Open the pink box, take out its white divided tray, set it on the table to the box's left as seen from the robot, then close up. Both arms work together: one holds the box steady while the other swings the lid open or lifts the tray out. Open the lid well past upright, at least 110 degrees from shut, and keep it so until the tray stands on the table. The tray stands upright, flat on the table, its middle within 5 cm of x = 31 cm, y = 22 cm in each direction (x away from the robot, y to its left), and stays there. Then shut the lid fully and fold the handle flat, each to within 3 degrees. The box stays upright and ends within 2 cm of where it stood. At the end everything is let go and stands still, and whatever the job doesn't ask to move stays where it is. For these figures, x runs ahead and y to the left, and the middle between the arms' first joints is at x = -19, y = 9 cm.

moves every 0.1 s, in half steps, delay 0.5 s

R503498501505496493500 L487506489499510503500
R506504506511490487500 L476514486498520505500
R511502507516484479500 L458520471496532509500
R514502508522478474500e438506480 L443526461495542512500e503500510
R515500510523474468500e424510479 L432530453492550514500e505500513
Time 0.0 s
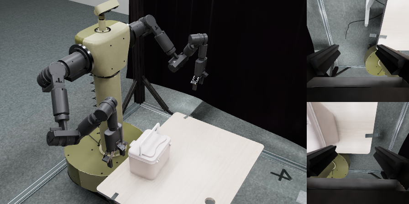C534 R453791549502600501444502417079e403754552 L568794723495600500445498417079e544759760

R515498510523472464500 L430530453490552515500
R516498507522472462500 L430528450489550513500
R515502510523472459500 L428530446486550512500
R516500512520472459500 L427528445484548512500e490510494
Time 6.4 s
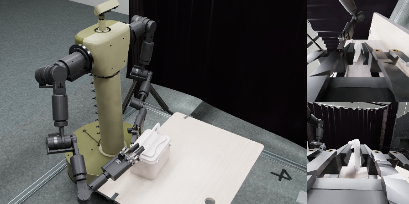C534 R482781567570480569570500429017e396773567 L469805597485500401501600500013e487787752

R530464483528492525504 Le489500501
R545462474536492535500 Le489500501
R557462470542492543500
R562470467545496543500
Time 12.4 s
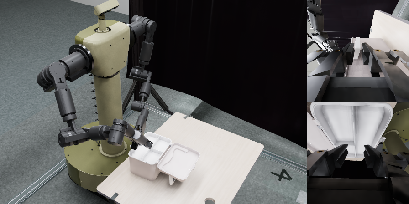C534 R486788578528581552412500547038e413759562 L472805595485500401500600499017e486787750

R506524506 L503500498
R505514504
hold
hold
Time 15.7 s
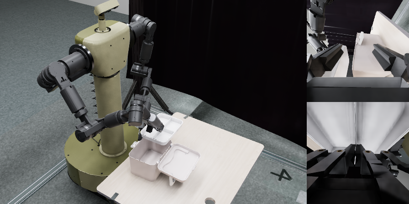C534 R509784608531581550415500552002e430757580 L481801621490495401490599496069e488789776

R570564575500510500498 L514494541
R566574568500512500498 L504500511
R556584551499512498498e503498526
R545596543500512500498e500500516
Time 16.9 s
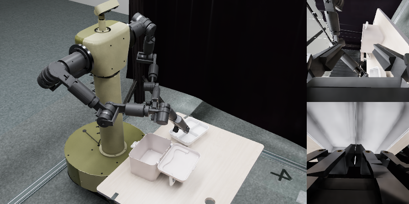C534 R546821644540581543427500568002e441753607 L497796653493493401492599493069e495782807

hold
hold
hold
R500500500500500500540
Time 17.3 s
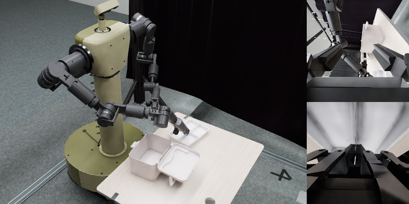C534 R546824645540581544427499568002e441752606 L497796653493493401492599493069e495782807

R500500500500500500540
R494476490498500501540
R489454481498500501531
R483430454497498499518
R476414433498496501510e493490435
R472412410497494502500e498478423
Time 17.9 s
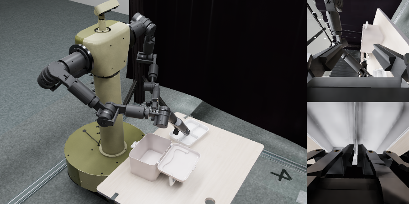C534 R546824645540581544427499568028e440753605 L497796653493493401492599493069e495782807

R472418397497494502500
R469424384497496502500
R467432385497496502500
R465440377496496500500
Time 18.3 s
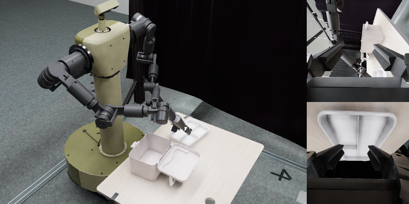C534 R542811636538582543426499568058e439752598 L497796653493493401492599493069e495782807

R465448377497496499500
R461456375 Le488502500
R460460373499498498500 Le488502500
R455472367
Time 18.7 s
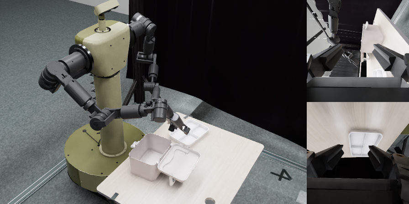C534 R535795613535584542424499564058e438746583 L497796653493493401492599493069e495782807

R453478368500498496500
R450492370501500493500 L485504481501502497500
R448502371502504492500 L469508462
R446522376505506488500 L451510434502504499500
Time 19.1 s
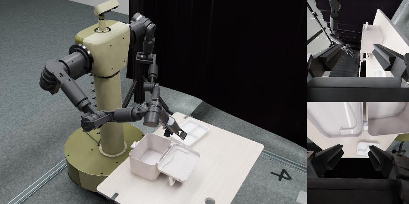C534 R527784586535584542421502562058e434739568 L496796653493493401492599493069e494782806

R447538381506506485500 L436514415503506498500
R452572403508510482500e443544477 L427514399503504494500
R464592424509514479500 L423516392503504494500e445522395
R490602466510514481500 L432516396504504495500
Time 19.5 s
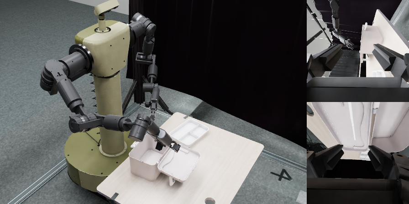C534 R516781559539582542421506561058e426735556 L493797649492493401492600494069e491784802

R513610502509510483500 L439518401503504494500
R526584517506506490500 L461514419502504495500
R530556524502504496500 L482506436501504497500
R519526517 L497500467
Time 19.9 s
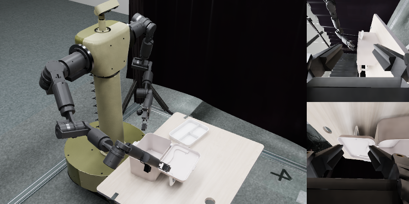C534 R507795538552574543426513566058e415741550 L478801629488497401496600497069e485789785

R506506506 L501498490
hold
hold
hold
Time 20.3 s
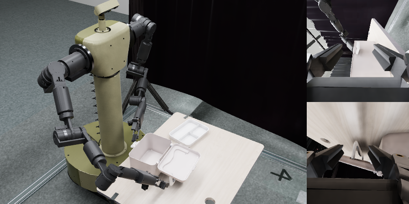C534 R511813539560567543431516571058e412750554 L469805611485499401500600499069e479790768

R512516509498500501492 L505500476500498500492
R524532518498500501492 L510500453500500500492
R529538523499500503485 L511496443500500500485
R531538522498500504491 L515496441500500500485
R524526518 L509498456500500500485
R516516512 L508496473500500500490
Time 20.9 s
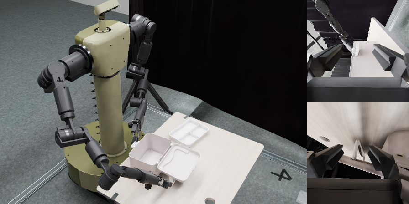C534 R514814540562566542432517571057e414750555 L469805609485500401500600500068e481789762

R507508505 L502498487
hold
hold
hold
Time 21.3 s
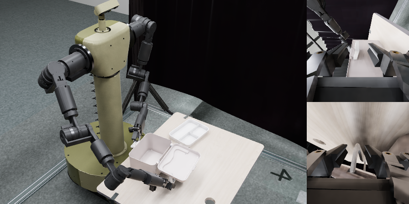C534 R519822545560568542432516571041e419749558 L471805597485500401501600500041e482788753

R500502500500500500494 L501500497500500500494
R502500499500500500494 L501500497500500500494
R500500500500500500488 L500500500500500500488
R503500501500500500488 L500500500500500500488
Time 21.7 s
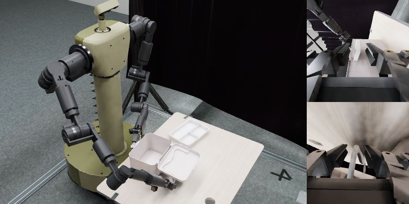C534 R520823545560568542431516571041e420748558 L471805596484500401500600500038e483787750

R501502502500500500488 L499500498500500500488
R500500500500500500488 L499500498500500500489
R500502500500500500488 L500500500500500500491
R502502499500500500490 L500500500500500500492
R505494497497498495491 L500500500500500500493
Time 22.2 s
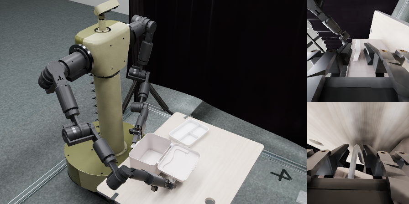C534 R520823545560568542432516571026e421747558 L471805596484500401500600500021e483787750

R510486497494496490492 L500500500501500502495
R517472493488494479492 L498500501501500502495
R521458488483492470504 L498502501500500500504
R518442492478490462500 L498502501
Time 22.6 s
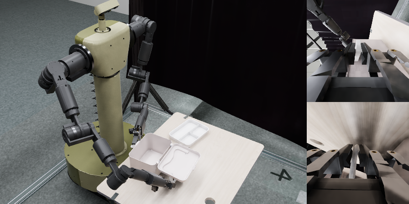C534 R520823545560568541432517571015e420748558 L471804596484500401501600500012e482787750

R517426490473488453500 L498500501
R507424496471488452500 L498500501
R498422501471490452500 L498500501
R486426508469490453500
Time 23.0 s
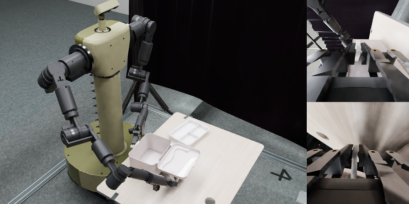C534 R524817543568563538433533566013e416754560 L471804596484500401500600499011e482787750

R475430512466490452500 L498500501
R464436518466490452500
R457440522466492452504 L498502501500500500504
R450454526465492453500 L497502502
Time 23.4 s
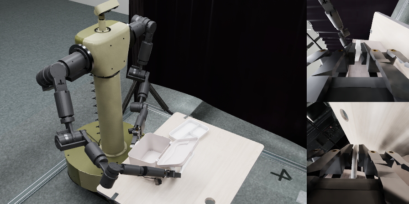C534 R526798541585542533447569549012e406766565 L470804596484500401501600499011e482787750

R446462530464494452500 L497500502
R440472532464496452500
R436482534462496453500 L497502502501500502504
R439496530462498453500 L497502502
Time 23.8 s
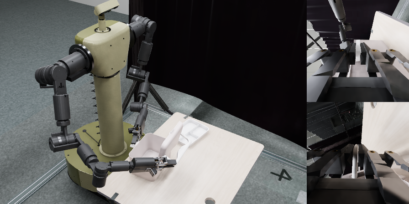C534 R519783546593519532473594523011e396776573 L470803596484499401501600499008e482787750

R439506530462500453500 L497502502
R443516530462500453500
R447524528462502453500 L498502501
R461522520470502464500 L497502502
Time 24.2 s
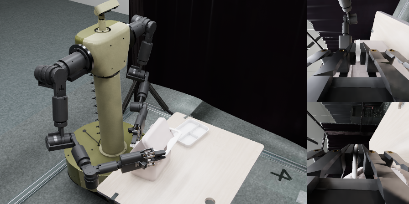C534 R506778554594495535508599493011e390782582 L470802596485498401500600498008e481787750

R474518515478502473500
R486512508485502481500 L498500501
R492508502490502490500 L498500501
R497506502494502497500
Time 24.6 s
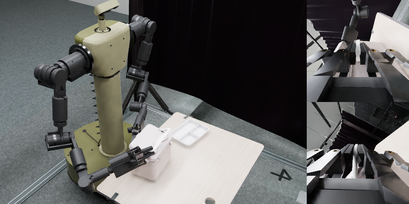C534 R493781560588473539541584465012e389783585 L469802596484498401499600499008e481787750

R501506502
R503506501
R503506501
R501506502
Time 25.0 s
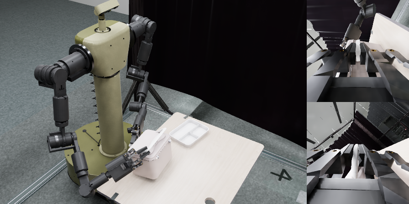C534 R490781562583464542554572455012e392782583 L469803596484499401501600499008e480787751

R501506502
R503504501
R503504501
R501506502
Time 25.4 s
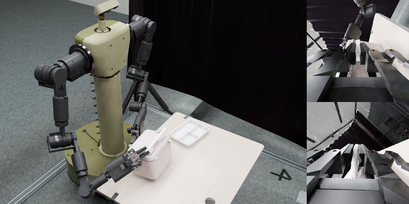C534 R489781561583464542553571455012e392782582 L469803596484499401501600499008e480787751

R501506502
R503504501
R503506501
R501506502
R501504502
R503506501
R503506501
R501506502
R501506502
R503504501 L498496501
R503504501 L498494501
R503508501 L499494498
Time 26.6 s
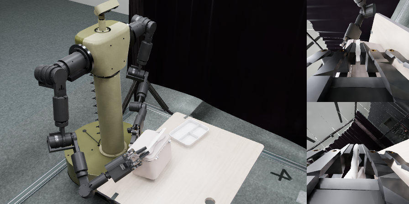C534 R489781561583464542553571454012e392782582 L469803596484499401500600499007e480787751

R503510501 L499494498
R504508500 L500496500
R504508500
R503510501
R503510501
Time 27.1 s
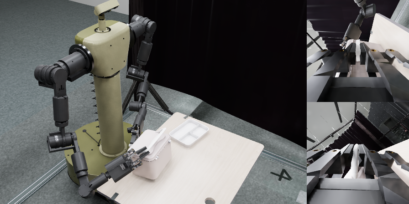C534 R489781561584464542553571454012e392782582 L469803596484500401500600500007e480787751

R503508501
R503506501
R503504501
R501504502
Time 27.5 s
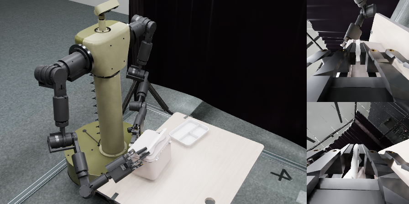C534 R490782561583464542554571454012e393781581 L469803597484500401500600500007e480787751

R501506502
R503506501
R501504502
R501504502
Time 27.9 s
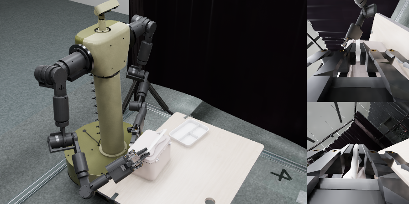C534 R490782561584464541553571454012e393781581 L469803597484500401500600500007e480787751

R501504502
R501504502
R503506501
R503506501
R501504502
hold
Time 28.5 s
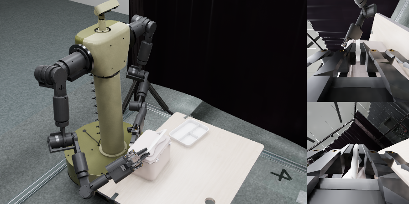C534 R490782561584464542553571454012e393781581 L469803597484500401500600500007e480787751

R501504502
R501504502499500498518
R500506500499500498518
R478512489501498502514
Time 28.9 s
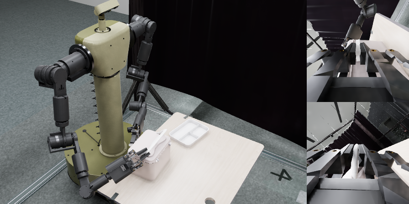C534 R490783561584464542553571454012e393781581 L469803597484500401500600500007e480787752

R458514475
R441502473499496507500
R434488473499494514500
R451470486497490520500
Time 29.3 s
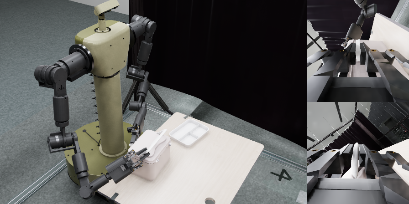C534 R490784562583464543554571454025e392781580 L469803597484500401500600499007e480787752

R473458501499488523500
R495454512499488526500
R513454518498486529500
R535468526497488523500
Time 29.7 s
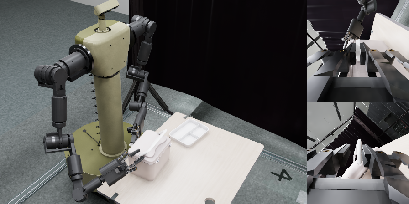C534 R479784559583470546551574456028e386781578 L469803597484500401500600499007e480787752

R553480532498492517500
R555502517505496520500
R553520496510500522500
R546532483513500527500
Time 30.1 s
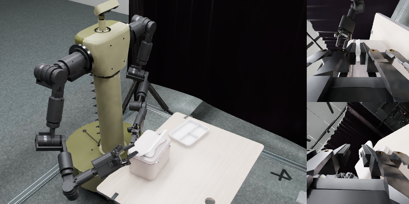C534 R476774561583486554539584462028e379782577 L469803597484500401500600499007e480787751

R535538480516500532500
R528536480519500533500
R522534485520500535500
R518528487515500531500
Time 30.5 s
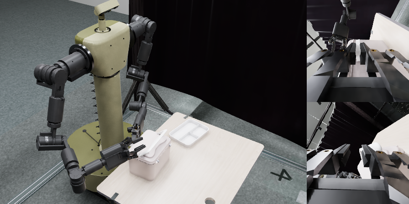C534 R487774565582498558527590465028e382780574 L469803597484500401500600499007e480787751

R512524489511500524500
R507516492509500516500
R504510495506500510500
R502506496
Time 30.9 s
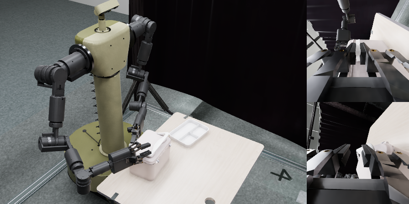C534 R493781562580510559502598480028e386777570 L469803597484500401500600499007e480787751

R500502496
hold
hold
hold
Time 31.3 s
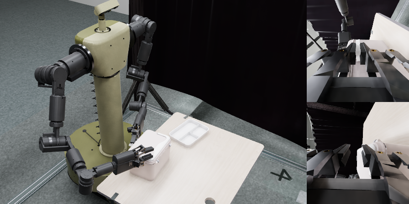C534 R495784561579517559489598486028e388774567 L469803597484500401500600499007e480787751

hold
hold
hold
hold
R500482500 L500500500500500500540
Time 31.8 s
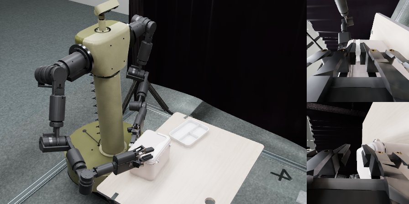C534 R495785561579517559488598487028e388774566 L469803597484500401500600499007e480787751

R500466500 L498500501500500500540
R502454499 L493500525499500498540
R501448497498500501500 L489498550499502498525
R499452498497498502500 L491494569500508496512
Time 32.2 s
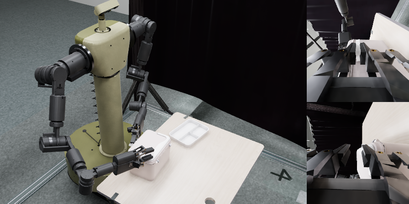C534 R495785560579517559488598487028e388774566 L469803597484500401500600499007e480787752

R500460496 L492492580502514492505
R501476497 L497492575502512495500
R499494498 L497492564500508496500
L498494533
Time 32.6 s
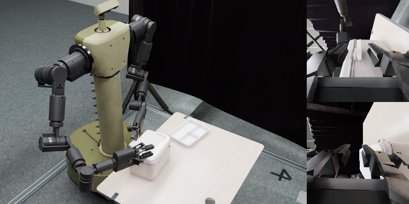C534 R495777561578519560486598487028e388773565 L468802601484499401500600499055e482788757

L499502507
hold
hold
hold
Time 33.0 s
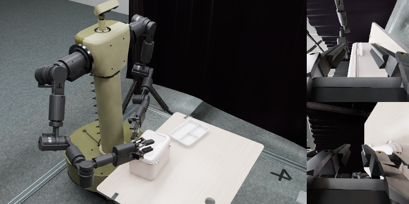C534 R495771560578520560486598485028e389771563 L467800616476500403503600499058e489790769

hold
hold
hold
hold
